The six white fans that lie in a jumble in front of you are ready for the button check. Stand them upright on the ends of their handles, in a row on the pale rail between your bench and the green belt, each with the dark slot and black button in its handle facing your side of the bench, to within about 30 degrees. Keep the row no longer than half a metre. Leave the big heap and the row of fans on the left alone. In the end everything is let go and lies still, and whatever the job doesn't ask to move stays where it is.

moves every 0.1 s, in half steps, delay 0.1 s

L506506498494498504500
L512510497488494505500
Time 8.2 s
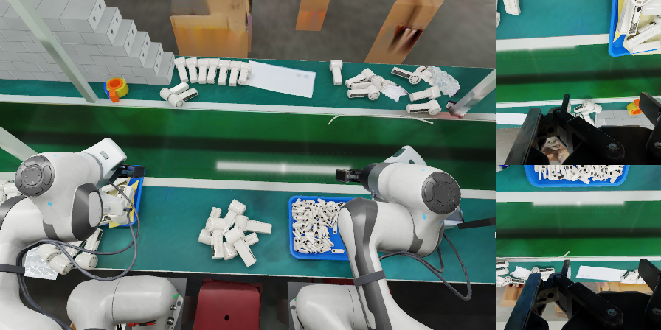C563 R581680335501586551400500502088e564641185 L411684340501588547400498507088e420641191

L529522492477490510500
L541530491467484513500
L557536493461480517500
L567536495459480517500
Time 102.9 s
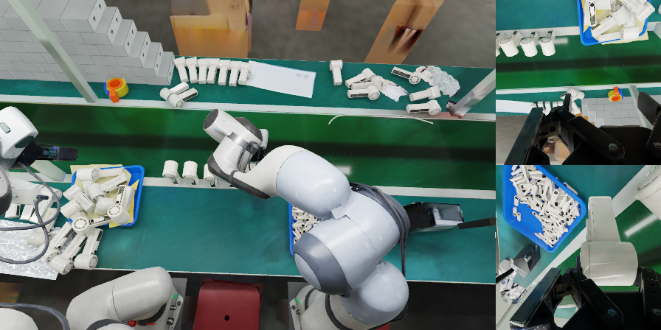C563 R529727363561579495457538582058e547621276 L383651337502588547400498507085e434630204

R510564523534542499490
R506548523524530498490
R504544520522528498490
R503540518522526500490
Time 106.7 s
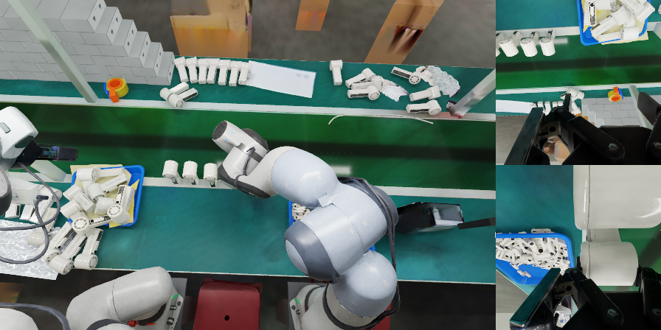C563 R532744366558581496505501600058e544624281 L383651337502588547400498507085e434630204

hold
hold
hold
hold
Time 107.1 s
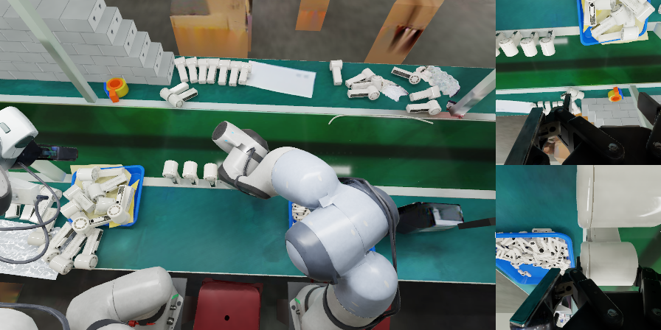C563 R532744365558581496505501600058e544624280 L383651337502588547400498507085e434630204

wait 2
R500514502
R500526504498500504490
R500532504
R497536508
R497532510
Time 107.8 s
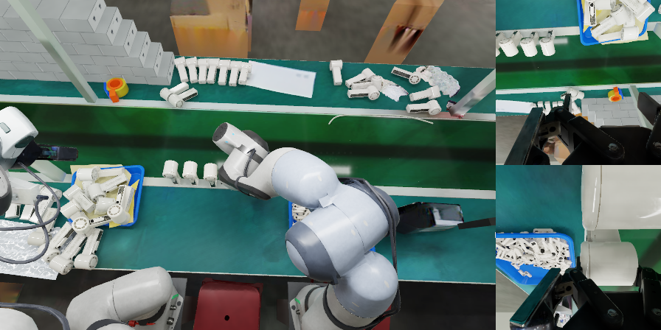C563 R532745364558581496504502600058e544624280 L383651337502588547400498507085e434630204

R497528512
R497524512
R497522514
R497520512
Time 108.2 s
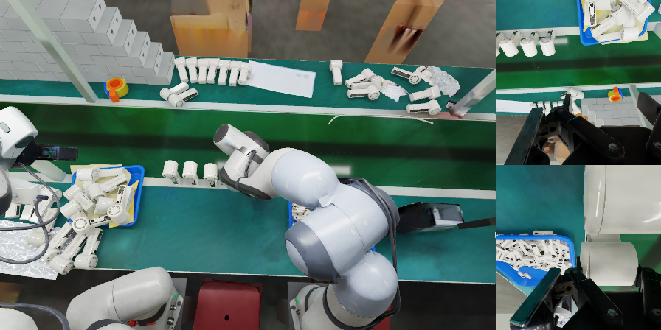C563 R532746364558582496504502600058e544624280 L383651337502588547400498507085e434630204

R497514510
R495508508500502500517
R496508506500502500517
R496508506500502500517
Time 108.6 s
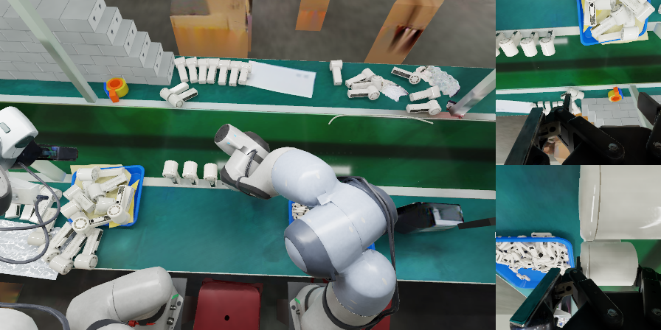C563 R532748365557582496504502600060e544625282 L383651337502588547400498507085e434630204

R496506506500500500514
R496504502
hold
R498494498
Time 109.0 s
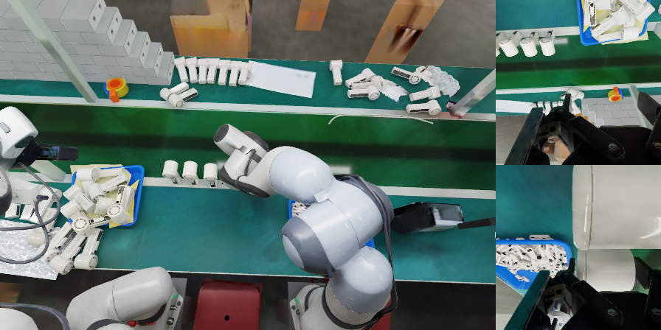C563 R532750366557582496504502600075e543626283 L383651337502588547400498507085e434630204

R500494496
R500494496
R500494494
R500494494
R500494494
R494482496500502500510
R488470495500502500510
R478452496500502500510
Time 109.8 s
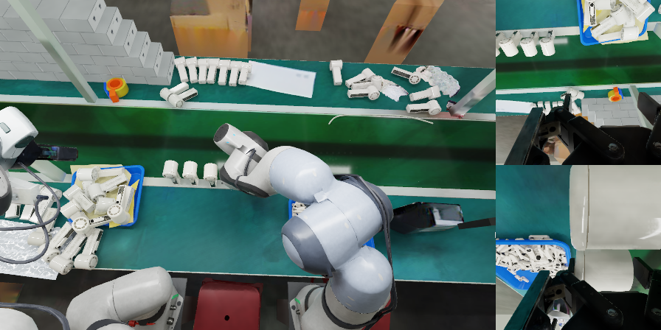C563 R532749366557582496504502600080e543626283 L383651337502588547400498507085e434630204

R470436494
R461424491
R457418488
R455410488
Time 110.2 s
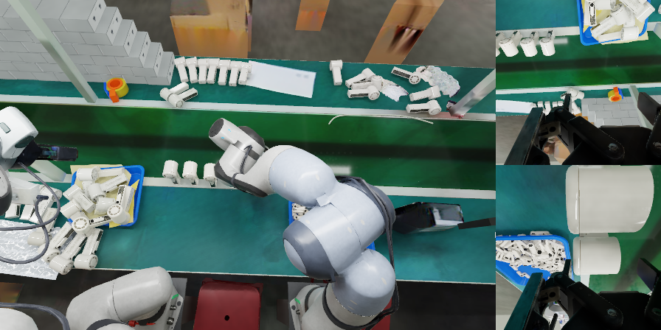C563 R528741367558582497505500600085e543625281 L383651337502588547400498507085e434630204

R455404490494500502500
R459404491494500502500
R460408493494500502500
R469420491494500502500
